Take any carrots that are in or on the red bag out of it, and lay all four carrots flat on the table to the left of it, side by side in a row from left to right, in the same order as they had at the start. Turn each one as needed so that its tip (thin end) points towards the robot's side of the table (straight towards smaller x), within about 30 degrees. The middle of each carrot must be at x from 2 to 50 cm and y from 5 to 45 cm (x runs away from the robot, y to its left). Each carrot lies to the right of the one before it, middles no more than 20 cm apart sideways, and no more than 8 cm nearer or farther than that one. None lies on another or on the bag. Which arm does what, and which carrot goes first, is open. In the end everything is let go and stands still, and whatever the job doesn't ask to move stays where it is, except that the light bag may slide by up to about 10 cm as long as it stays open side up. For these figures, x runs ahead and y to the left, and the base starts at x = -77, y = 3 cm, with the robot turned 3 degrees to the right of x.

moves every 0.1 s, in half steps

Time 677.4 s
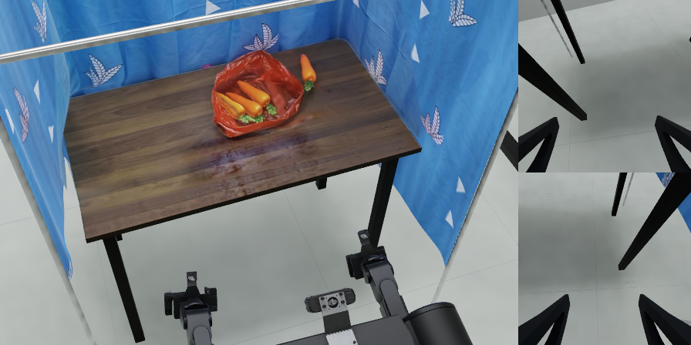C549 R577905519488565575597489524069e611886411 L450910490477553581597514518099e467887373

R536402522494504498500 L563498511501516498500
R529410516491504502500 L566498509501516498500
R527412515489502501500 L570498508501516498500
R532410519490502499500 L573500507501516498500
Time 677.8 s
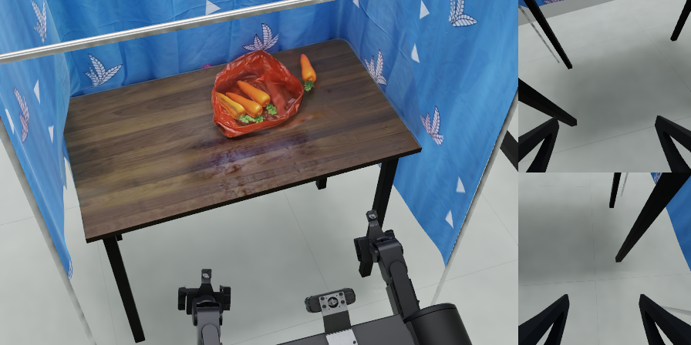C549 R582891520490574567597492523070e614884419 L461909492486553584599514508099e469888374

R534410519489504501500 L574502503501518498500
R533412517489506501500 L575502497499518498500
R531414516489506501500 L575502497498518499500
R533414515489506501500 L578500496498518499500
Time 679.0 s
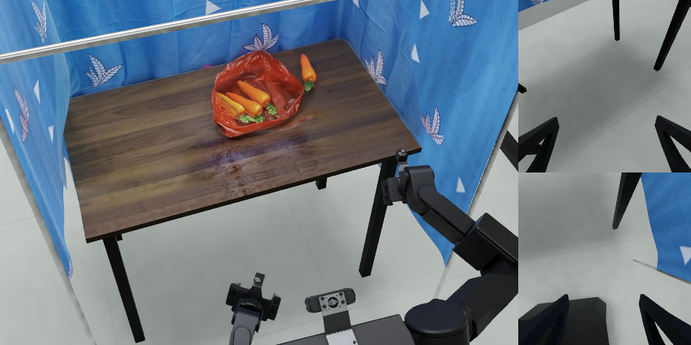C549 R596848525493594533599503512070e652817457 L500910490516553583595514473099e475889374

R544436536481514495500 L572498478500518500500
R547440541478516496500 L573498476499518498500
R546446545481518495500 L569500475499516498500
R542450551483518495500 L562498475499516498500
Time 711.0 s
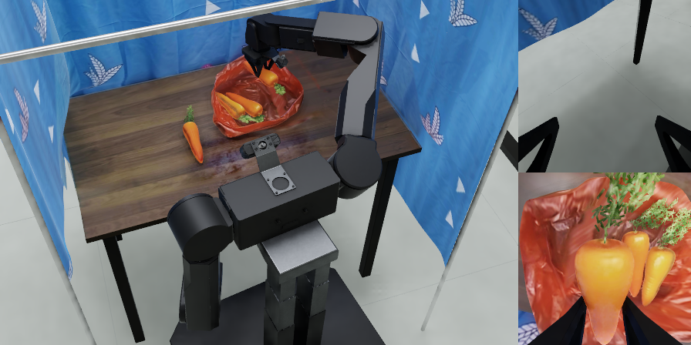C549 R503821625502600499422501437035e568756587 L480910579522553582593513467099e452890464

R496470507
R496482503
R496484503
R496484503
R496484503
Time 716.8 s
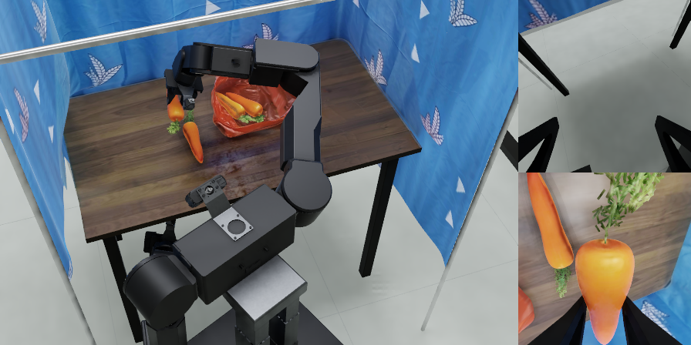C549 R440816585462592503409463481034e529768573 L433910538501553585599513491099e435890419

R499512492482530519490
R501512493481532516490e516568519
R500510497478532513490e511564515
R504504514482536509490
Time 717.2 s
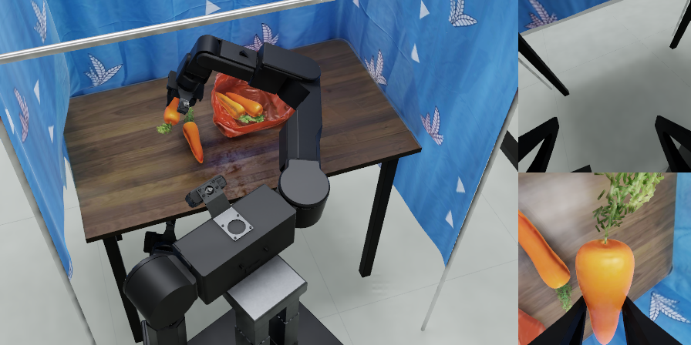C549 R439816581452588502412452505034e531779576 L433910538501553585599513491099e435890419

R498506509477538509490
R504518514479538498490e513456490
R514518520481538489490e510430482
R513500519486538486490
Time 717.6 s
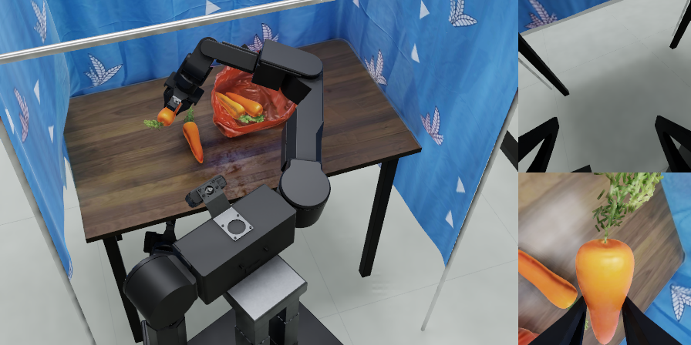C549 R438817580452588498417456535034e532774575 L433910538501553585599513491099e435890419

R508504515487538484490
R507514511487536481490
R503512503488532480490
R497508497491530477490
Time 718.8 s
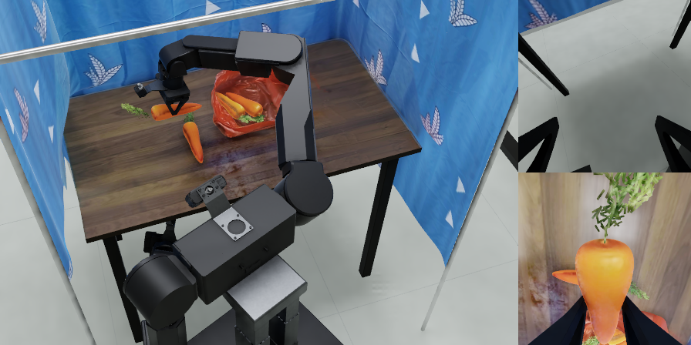C549 R439817580490600499460497592034e518755567 L433910538501553585599513491099e435890419

R496510489499534483490
R499502486499532486490
R496502486502532488490
R496506483501532490490
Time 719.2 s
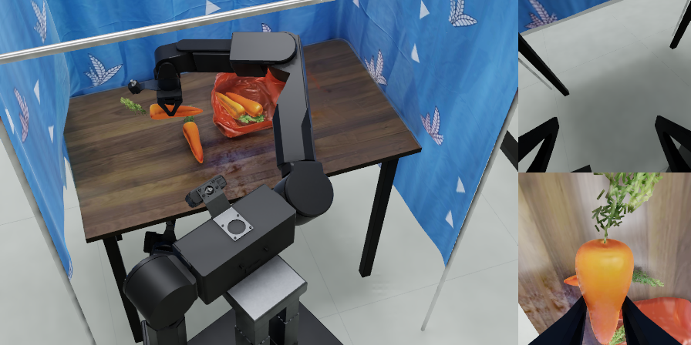C549 R438818579497600499488500599034e515752564 L433910538501553585599513491099e435890419

R497506482501534493490e494502500
R497506485501534498490e505508507
R494506479498530506490
R503516484495534503490
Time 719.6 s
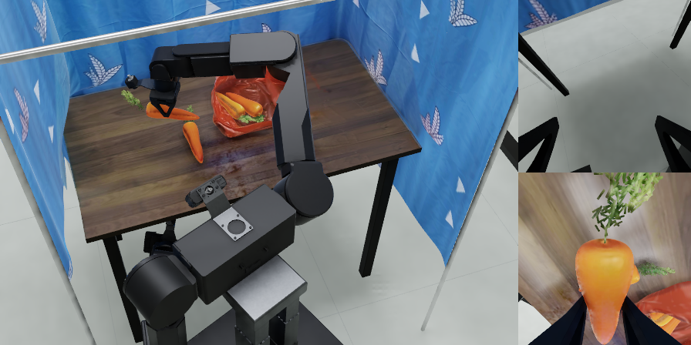C549 R436816577496600501515500599034e515751564 L433910538501553585599513491099e435890419

R505514488495536506490
R505510491495534509490e521520515
R508506491495534509490e526526519
R501506490492534512490
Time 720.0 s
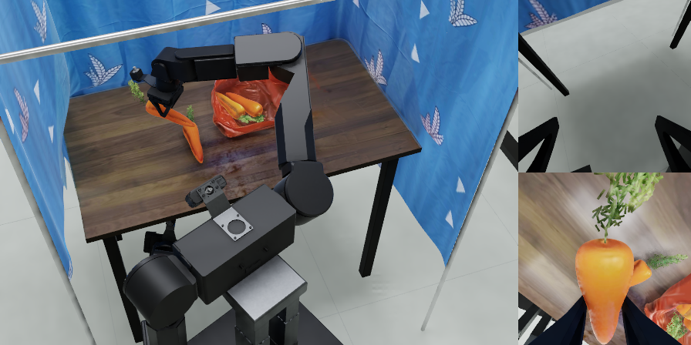C549 R435815576488599501542505590034e518752565 L433910538501553585599513491099e435890419

R503520487489532507490
R503520487490532505490
R503516490490534505490e509540523
R505524488490536499490e500552528
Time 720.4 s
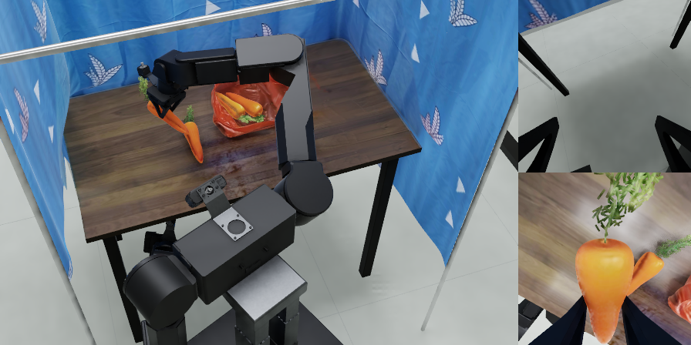C549 R435816574483599500565511575034e518755567 L433910538501553585599513491099e435890419

R500536487488536498490
R500540487492534494490
R496536483494532492490
R490556478493530486490e452560520
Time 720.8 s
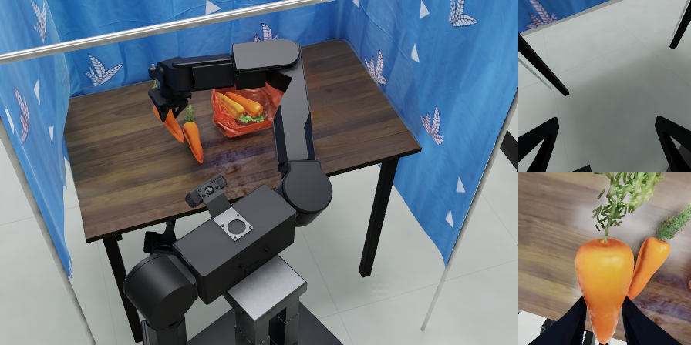C549 R437821575486599501584511552034e515762570 L433910538501553585599513491099e435890419

R488576480494530482490e439574522
R491594477492522485490
R492580485498514487490
R495560490498512490490
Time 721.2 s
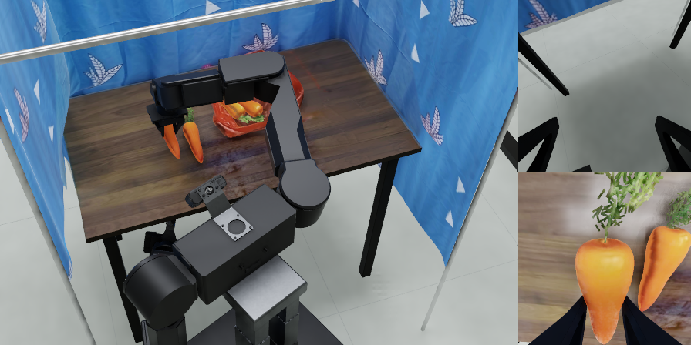C549 R436835573495600501593504538034e507773573 L433910538501553585599513491099e435890419

R495548490496508492490
R495544490497504495490e481544507
R495538493e485542508
R498540490498502496490
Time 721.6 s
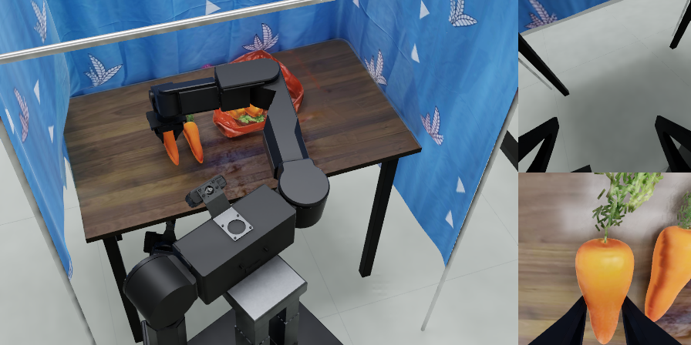C549 R436841573497600501594502534034e504779574 L433910538501553585599513491099e435890419

R498532490
R495526490
R496528492498500496490
R498530493
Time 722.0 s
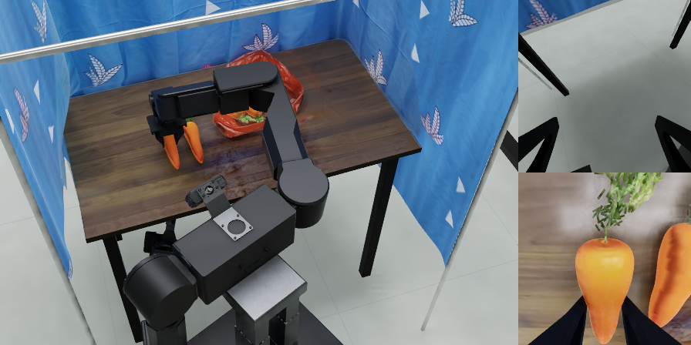C549 R436844572499600500594501533034e503781574 L433910538501553585599513491099e435890419

R497528495498502496490
R498526493
R498518493
R495512493
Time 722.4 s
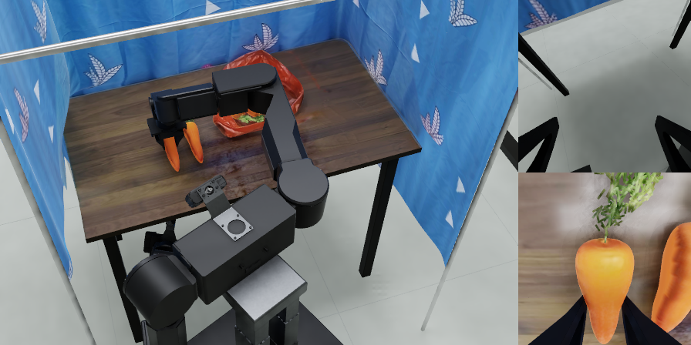C549 R436846572500600500595500531034e503783574 L433910538501553585599513491099e435890419

R497510495
R497510495
R497510495
R497510495
R498506499
hold
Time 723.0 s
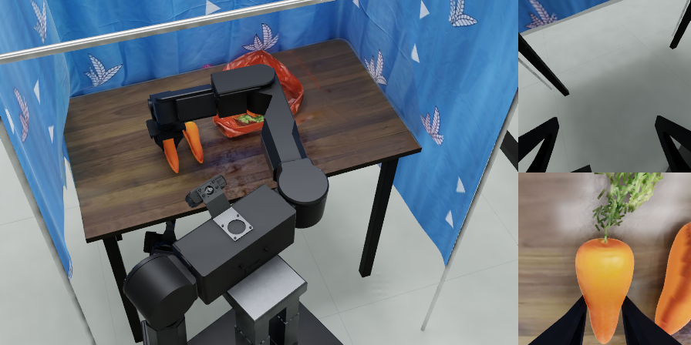C549 R435847571500600500595500532034e502784574 L433910538501553585599513491099e435890419

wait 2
R500504500500500500535
R500504500500500500534
R506474502499500502530
R510436506500498506510
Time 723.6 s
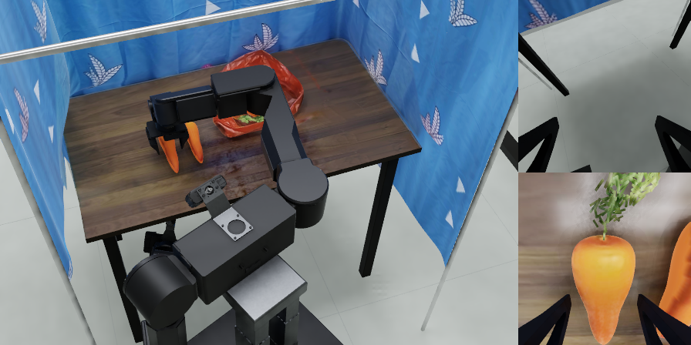C549 R435847571501600498595500532066e503783574 L433910538501553585599513491099e435890419

R525400523504496511500
R543382533503492515500
R574400552504492517500
R588422557504490517500
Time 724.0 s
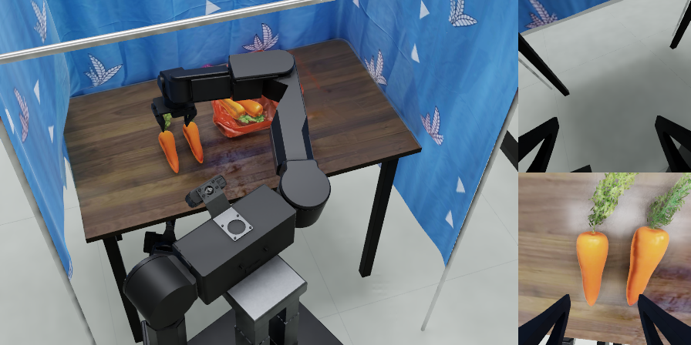C549 R442829576491600499591509540067e516772574 L433910538501553585599513491099e435890419

R589454549504490511500
R580472544505490507500
R573482538505488504500
R549484526505494504500
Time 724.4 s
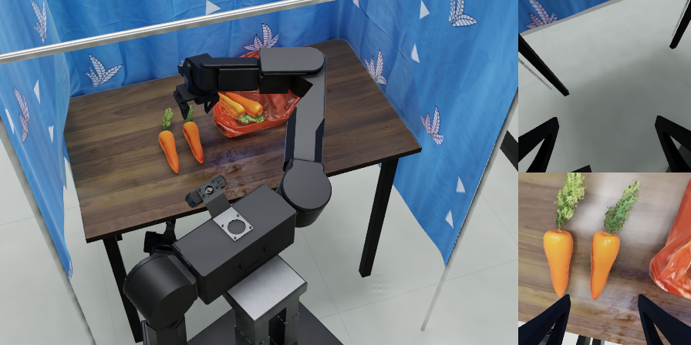C549 R456825585487599499587512547067e534769573 L433910538501553585599513491099e435890419

R552486528504496501500
R558486531504488498500
R577486542505492497500e569474477
R557488532e551472480
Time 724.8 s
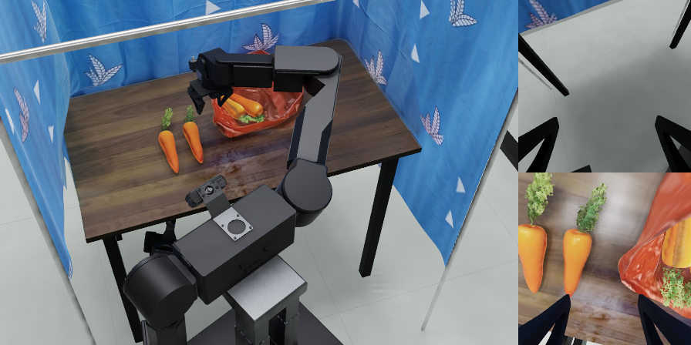C549 R466825590490599501583508555067e543768571 L433910538501553585599513491099e435890419

R552486528503498500500
R558488533503490497500
R578488550504494495500
R557488538e541482479
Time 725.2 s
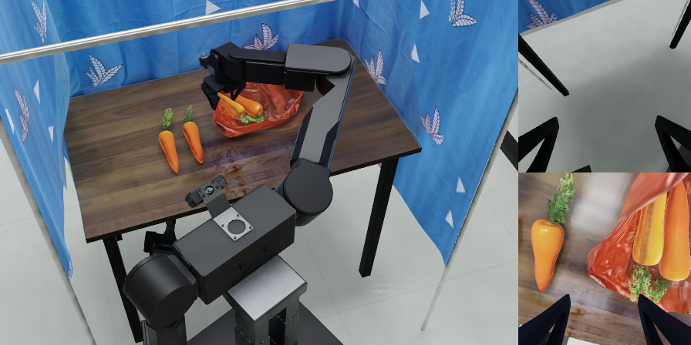C549 R476825596493600501579505561067e550766569 L434910538501553585599513491099e435890419

R551488533501500498500e534480482
R563484534500492494500
R574488546501492496500
R557492538
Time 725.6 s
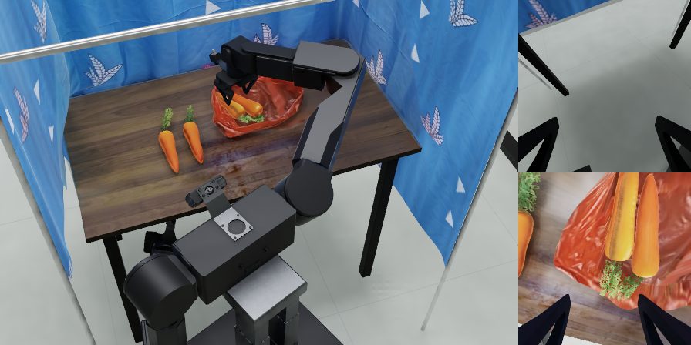C549 R485825602498600500574501567067e555765566 L434910538501553585599513491099e435890419

R553492534502502501500
R552492531501492498500
R560492535500496500500
R555494534499500502500
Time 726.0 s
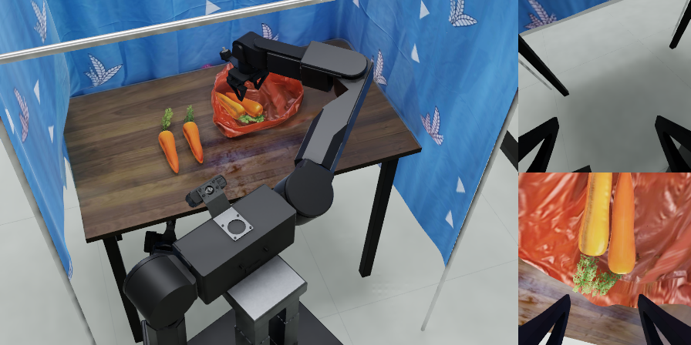C549 R494826606501600499569500572067e560767565 L434910538501553585599513490099e435890419

R536492522
R524500515
R519508508
R520514507500502503500
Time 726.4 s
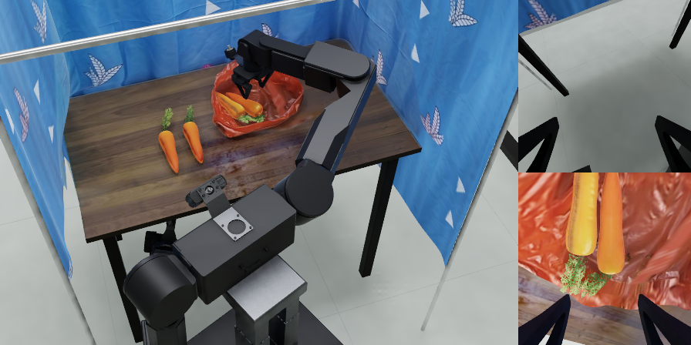C549 R496827609500600500569500572067e561768565 L434910538501553585599513490099e435890419

R520514507
R519516505
R520518504500502500500
R520518504
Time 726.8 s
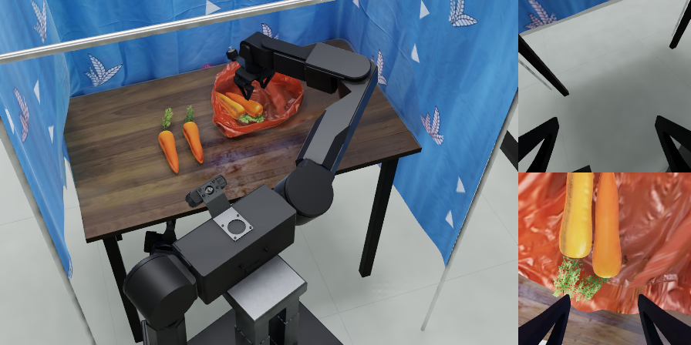C549 R498829610500600501569499573067e562769565 L434910538501553585599513490099e435890419

R520518504
R517512501
R514506502
R513502500
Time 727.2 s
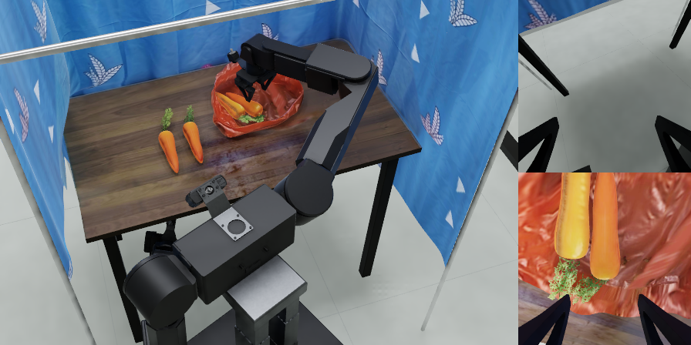C549 R498830610501600501569499573067e563770565 L434910538501553585599513490099e435890419

R513502500
R513502500
R513502500
R510502501
hold
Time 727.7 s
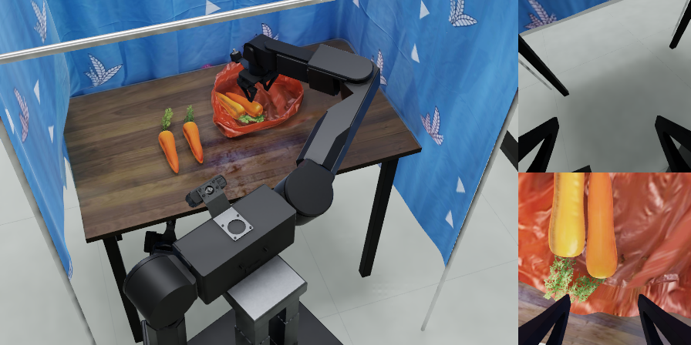C549 R500831610500600500570500572067e564770565 L434910538501553585599513490099e435890419

hold
hold
R495522503500498500487
R489544507500498500487
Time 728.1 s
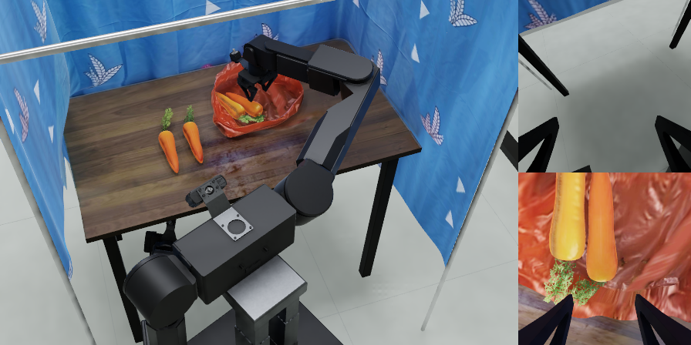C549 R499833611499600501569500572057e564771565 L434910538501553585599513490099e435890419

R492556504497498497493
R494534500
R492522501e492516509
R489522501e492518509
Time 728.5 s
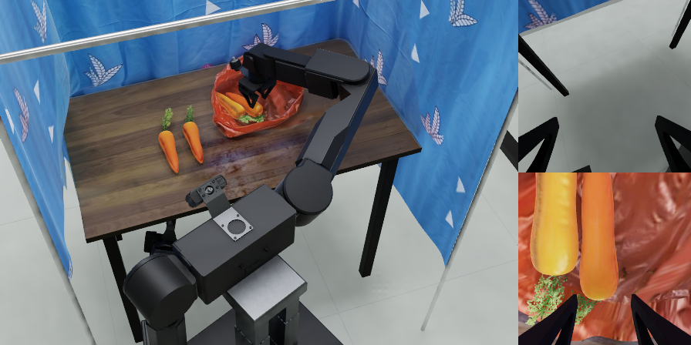C549 R499840611500600500569500573053e562773566 L434910538501553585599513490099e435890419

R491528498
R493520502
R493516502
R494516500
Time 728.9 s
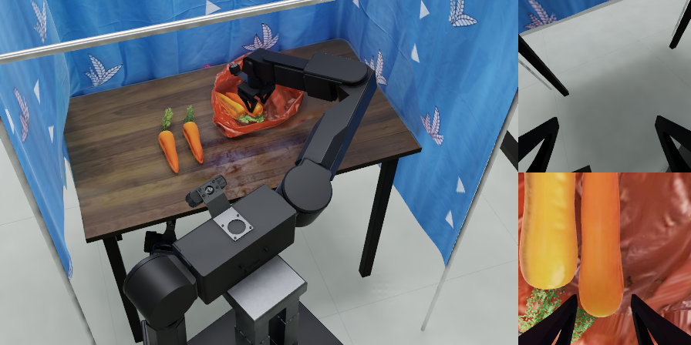C549 R499844611500600500569500573053e562775567 L434910538501553585599513490099e435890419

R494516500
R494516500
R494514500
R494508500
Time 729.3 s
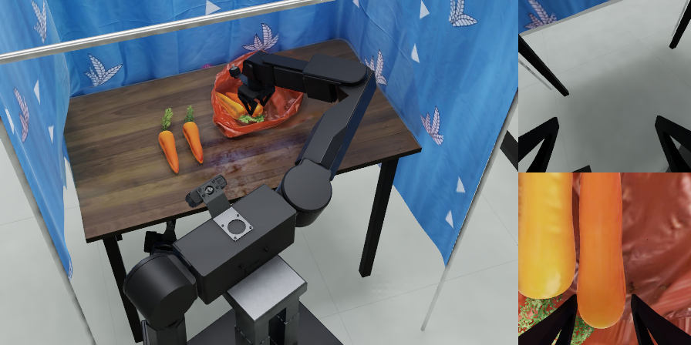C549 R499847611499600500569500573053e561776568 L434910538501553585599513490099e435890419

R494504500
R496502502
R496502502
R494500500
R493498499
